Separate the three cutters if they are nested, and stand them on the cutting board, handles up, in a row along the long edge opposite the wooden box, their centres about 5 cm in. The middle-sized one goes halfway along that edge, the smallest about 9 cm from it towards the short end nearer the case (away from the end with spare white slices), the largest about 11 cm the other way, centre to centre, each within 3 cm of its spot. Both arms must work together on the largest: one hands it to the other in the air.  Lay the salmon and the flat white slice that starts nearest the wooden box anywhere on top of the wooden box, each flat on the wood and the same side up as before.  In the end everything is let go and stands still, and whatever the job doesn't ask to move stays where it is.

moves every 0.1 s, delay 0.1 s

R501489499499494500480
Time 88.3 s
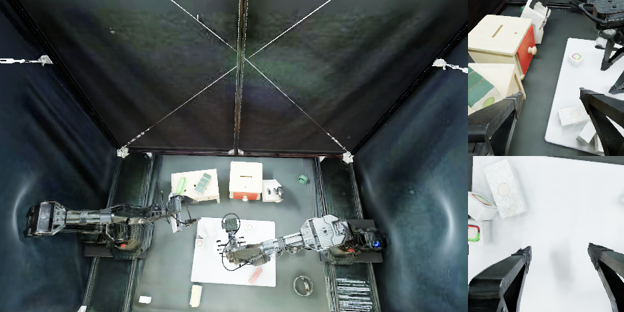C563 R499801294486592537598509515063 L469770321590539521522502402062

R502479498498488500480
R515464491497476499489
R526452483495466499500
R538461475494459499500 L507504492497502503488
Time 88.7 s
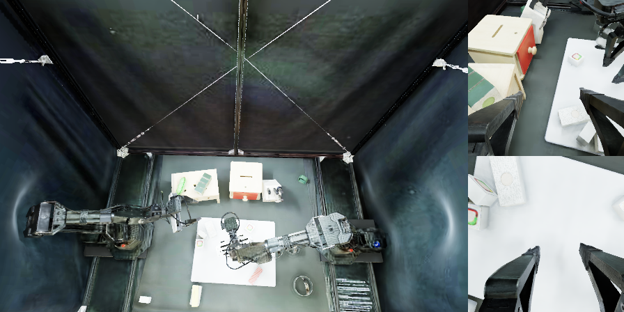C563 R502796293483593532594505534043 L469770321590539521522502402062

R544474470494457498500 L513507485494504506488
R545486467494456497500 L528512468487508513493
R544491467495456496500 L539513456482509518500
R542493469496456496500 L544516448480506524500
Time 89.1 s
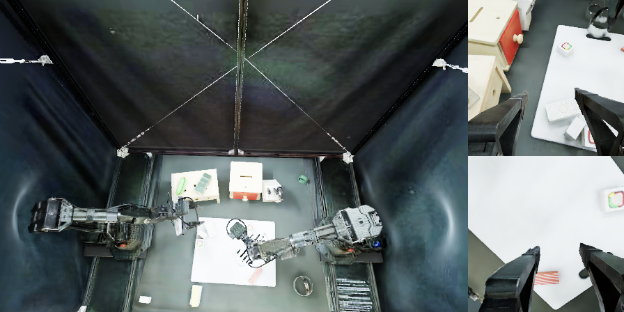C563 R518788285476596514563504578043 L474776315585552511518493402051

R541494470497456495500 L545516448482504527500
R542496470498456494500 L545516451489501528500
R542496471498456494500 L543514452492498528500
R542496470499456494500 L540512455497494525500
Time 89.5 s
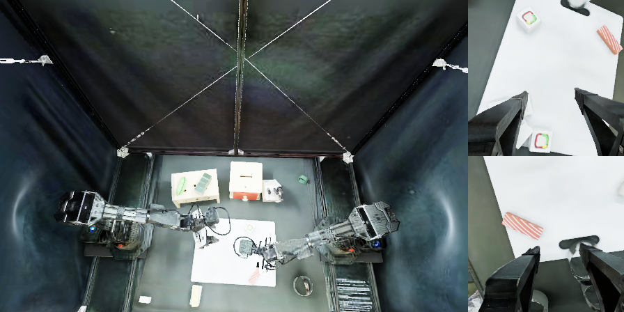C563 R533787276480598500512502599043 L489785298562579495524475406051

R543496471500456494500 L538510457500491522500
R545497470502456494500 L538508459504488517500
R546497470502456495500 L538507460507486514500
R549497469503456496500 L537505461509485510500
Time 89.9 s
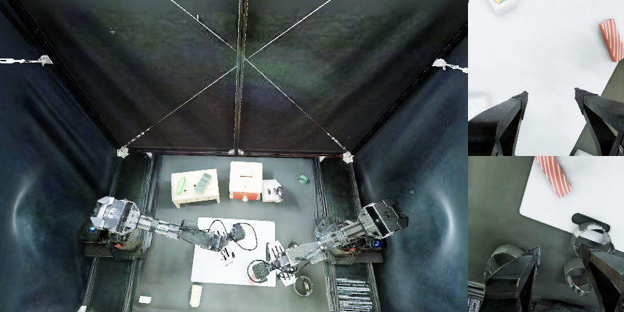C563 R548786267490599494458501591043 L501793284536593502544485412051

R550498470504455496500 L536504461510484507500
R553498468505456496500 L535503463510484502500
R555498468505457497500 L535502463510483498500
R546498473504467498500 L534500463509485495500
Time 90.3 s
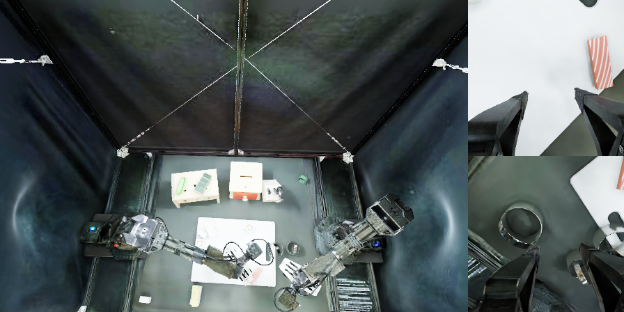C563 R565786257498600497417500556043 L513800271523595520564500423051

R536499480503477499500 L533497465508486493500
R520500488501488499500 L528493471505489492500
R509500493500494500500 L522490478503492492500
R503500497 L514484487501496493500
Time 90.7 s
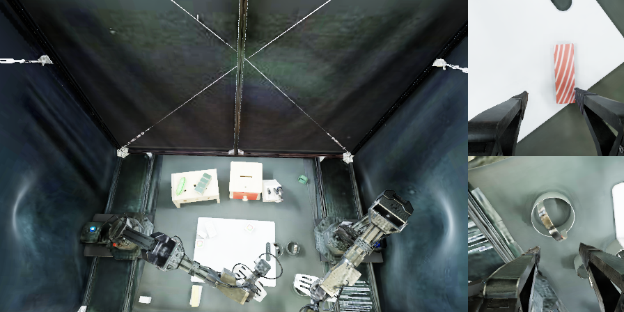C563 R576785251499600501406499534043 L522806260522592532576505435051

R503500498 L509481494500499494500
R504500497 L506480496499500495500
R503501497 L505479496499500496500
R502500497 L505479497499500496500
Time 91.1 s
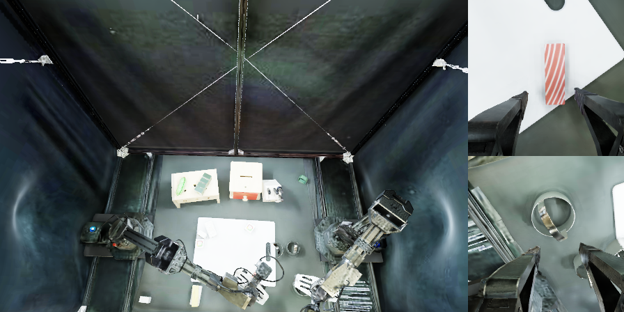C563 R576785251499600501406499533043 L524807259522591534578504438051

R501500498 L504480496499501496500
L504481497499501496500
L503483498499500497500
L502486498
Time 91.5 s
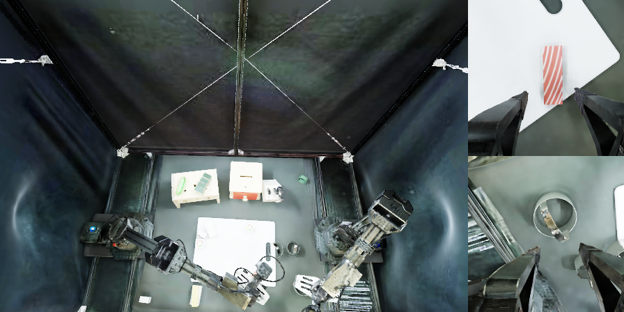C563 R577785251499600500405499532043 L525805259524591534578503438051

L501490498
L501495499
L500498499
hold
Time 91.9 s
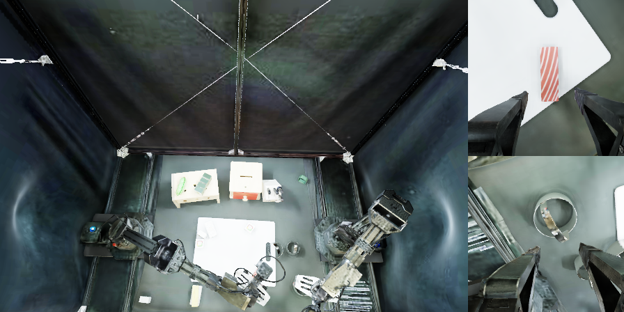C563 R577785250499600500405499532043 L525803258525591533578501438051

hold
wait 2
R500503501500493500500 L501505502500500500493
R500505503500486500500 L503508503500500500493
R500510503500473500489 L505516507
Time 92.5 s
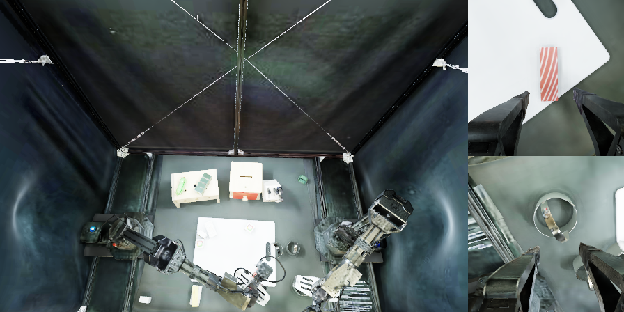C563 R577786251499600500404499527043 L525802258526591533578500437046

R500514504500463500490 L505523510
R500519503500467500494 L505528512
R500524502500475500500 L504532516502499503500
R499523502501487499500 L500528512502499504500
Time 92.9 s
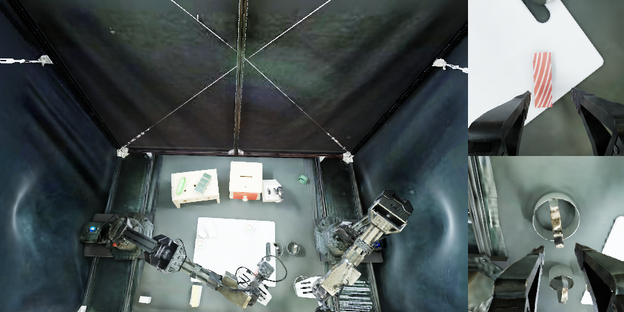C563 R578791252499600499401499485033 L528804259529590531577497437044

R500520502501496499500 L498523510502499503500
R499513501 L497519507502499503500
R500507502 L496518506502499504500
R500503502 L496518507502499504500
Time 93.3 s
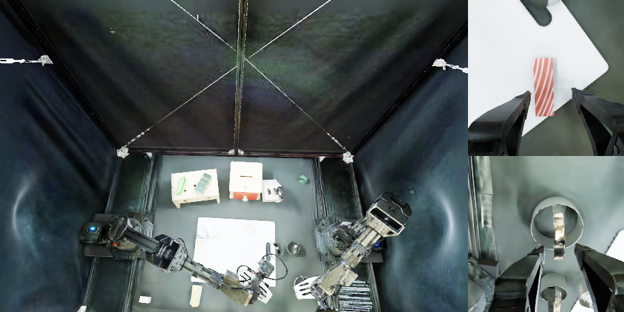C563 R577796251499600499403499477033 L529806260529590532577498437044

R500503502 L497517506501499503500
R500503502 L499511505
R500503502 L498508504
R500502501 L498506503
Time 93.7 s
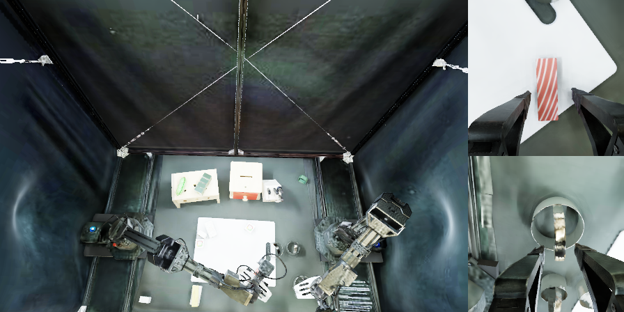C563 R578797252499600500403499477033 L528809261527591533578500437044

L498503501
L499502500
hold
hold
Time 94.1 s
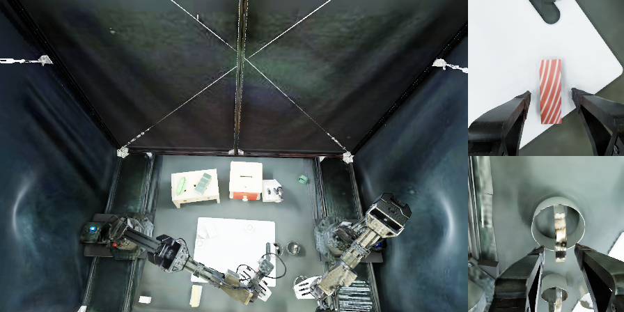C563 R578797252500600500403500477033 L528810262526591533578501437044

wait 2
L499500499500501500460
L500499499500501500460
L501499500500500500470
L500499499500500500477
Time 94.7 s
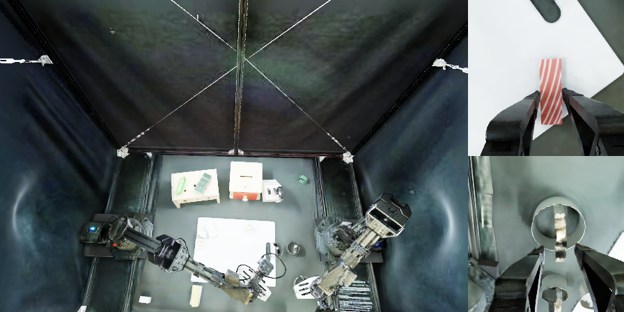C563 R578797252500600500403500477033 L528811262526591533578501437024

L501499499500500500477
L501498498500500500477
L501498499
L501498498
L501484502
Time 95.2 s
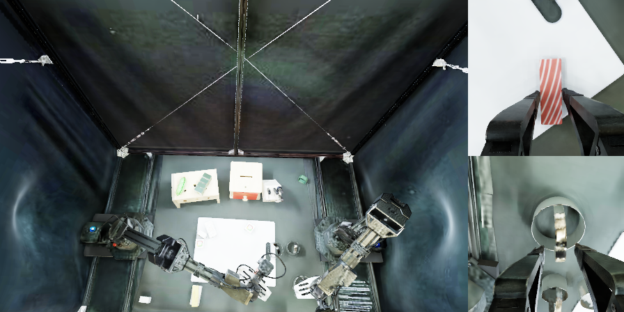C563 R578797252500600500403500478033 L527811262525591533578501438024

L499470504
L496459527500496499490
L494449548499493497490
L491454570499490497490
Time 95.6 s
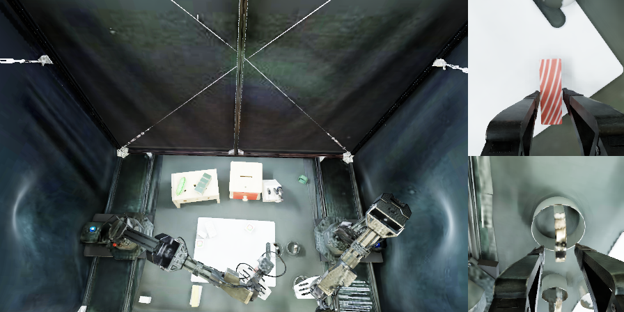C563 R578797252500600500403500478033 L526804265524591534579503438024

L488466580500488499490
L486474581500487499490
L484476577500488499490
L483477575500488499490
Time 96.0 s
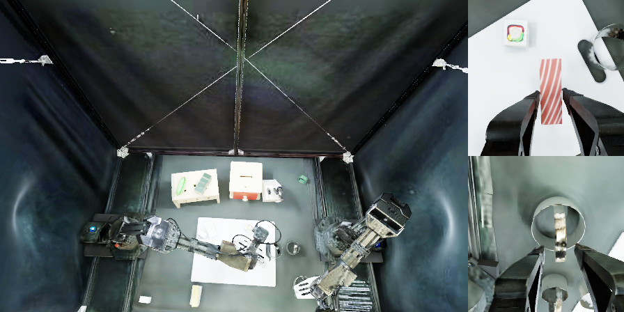C563 R578797252500600500403500478033 L522794291520591537587501451024

L483478576500488500490
L483478576500487500490
L482479576500487499490
L481479576500487499490
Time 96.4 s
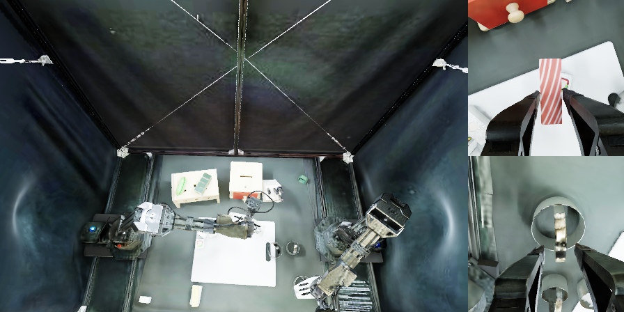C563 R578797252500600500403500478033 L517787318514591539593501464024

L482479575500488500490
L482479575500489500490
L484478575500489499490
L487483566500492498490
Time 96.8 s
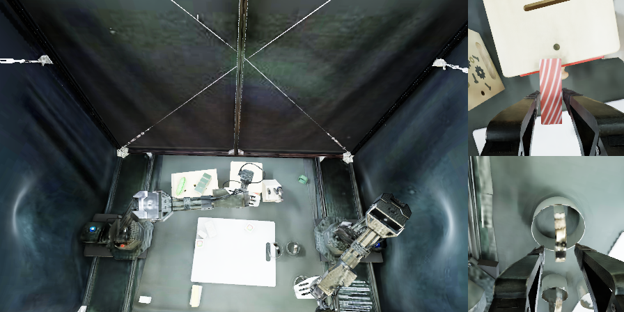C563 R578797252500600500403500478033 L511782344507591541597502478024

L489490558501494498490
L493504536500497499490
L497515518
L500518506
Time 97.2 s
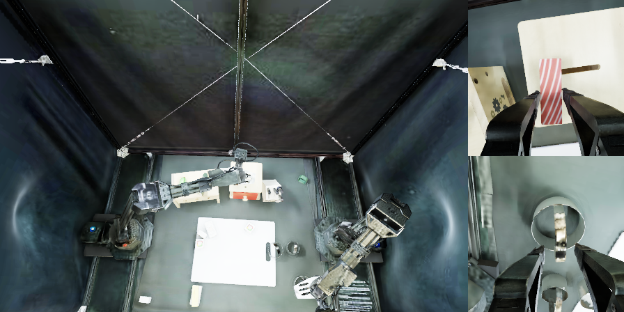C563 R578797252500600500403500478033 L507779362506591542599500485024

L499519500
L498514500
L497511500
L497507500
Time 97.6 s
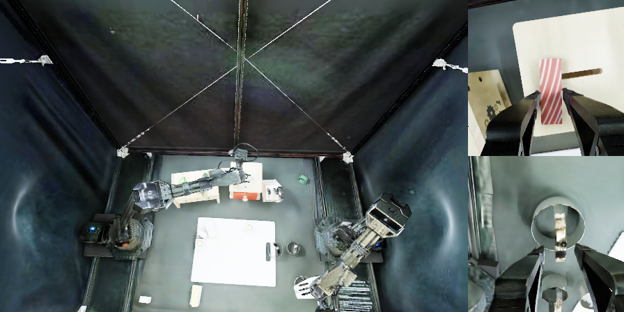C563 R578797252500600500403500478033 L507783363507591541599499484024

L497508500
L497507500
L497507500
L497505500
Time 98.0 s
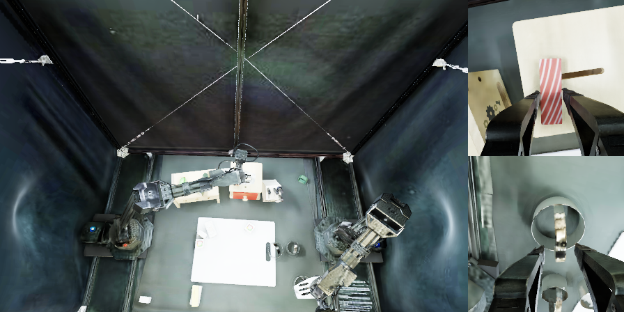C563 R578797252500600500403500478033 L507784363507591541599500484024

L499503500
L499501501
hold
hold
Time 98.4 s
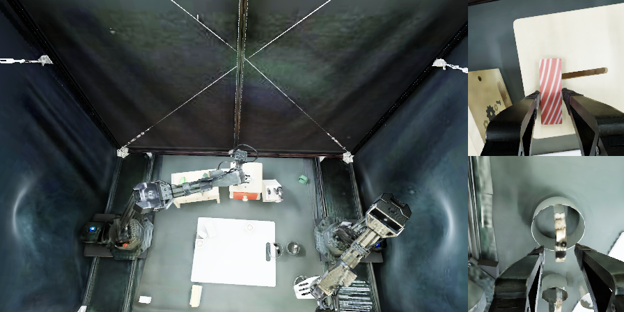C563 R578797252500600500403500478033 L507785363506591541599500484024

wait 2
R499500500500500500468 L500499501500499500519
R500500500500500500468 L500499501501500500519
R499500500500500500483 L500500500500500500515
R500500500500500500490
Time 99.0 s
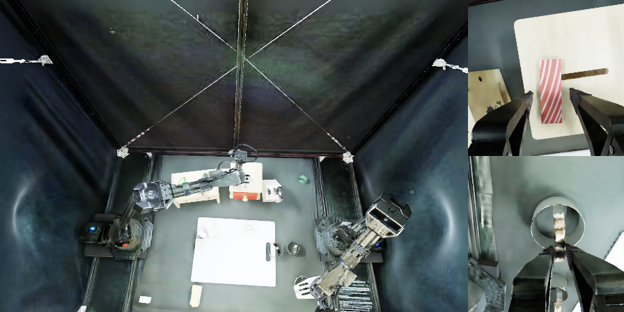C563 R578797252500600500403500478012 L507785363506591541599501484040

R500500501500500500490
R500500500500499500490
hold
R500500500 L500483491501504498500
R500499500 L499466485502508495500
R495489502 L497463461504521492500
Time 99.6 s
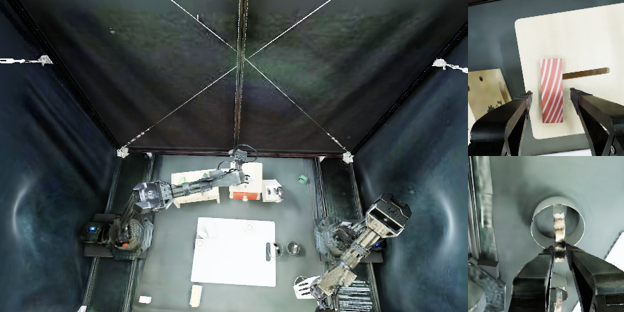C563 R578797252500600500403500478012 L506784362507591541599501483041

R489479502500498500490 L497468441505532490500
R468476506499490501490 L497483426506541488500
R449476509499482501490 L495492423507544487500
R440481512499478500490 L494497424508545485500
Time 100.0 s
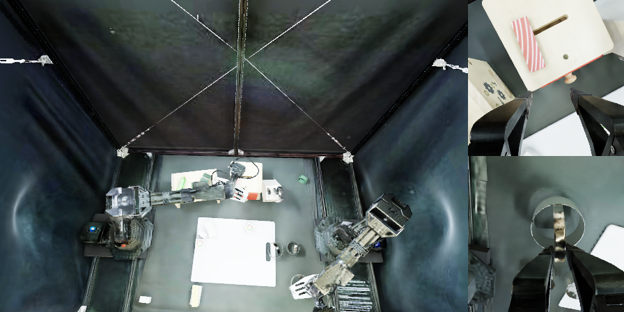C563 R570791253500600500405500468012 L505776343532587538584493446041

R439484513500475500490 L493499426509546483500
R439486512500472500490 L493499425509545480500
R439485510499471500490 L492500422509544479500
R437485512499470500490 L491502419509543478500
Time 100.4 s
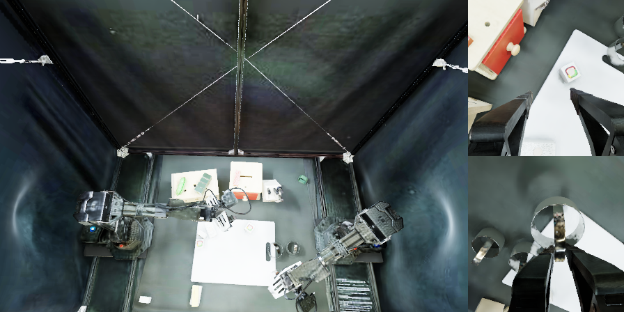C563 R548786258500600500422500437012 L504776317566573519540488409041

R436485513500470500490 L491502415508543478500
R436485513500472501490 L490503415507541479500
R437485513500475501490 L489503416505538480500
R452486510500483501490 L491503433502527485500
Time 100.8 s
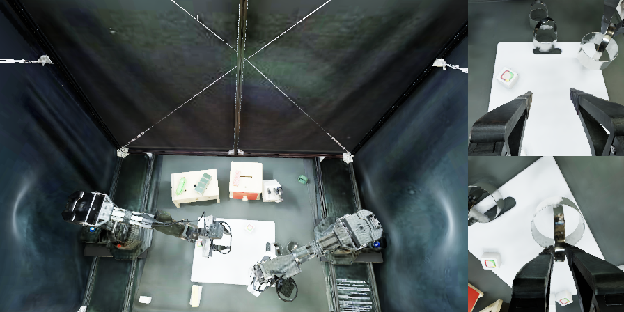C563 R525782263500600500452500412012 L501776288584553486487495401041

R466489507500490500490 L493504450500518491500
R483491502500495500490 L496506474500509496500
R493493500 L498506488500504499500
R499494499 L499507496
